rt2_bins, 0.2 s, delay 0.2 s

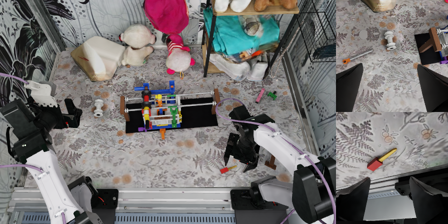R 117 -232 57, -5 3 -100, -36 -93 -1, 65. L 250 359 252, 89 -13 -44, -12 -99 5, 89. Camera -157 -10 963, 49 3 -87, 1 -100 -3

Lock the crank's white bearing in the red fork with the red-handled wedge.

0 128 131 129 134 123 185 88 134 132 131 125 130 128 1
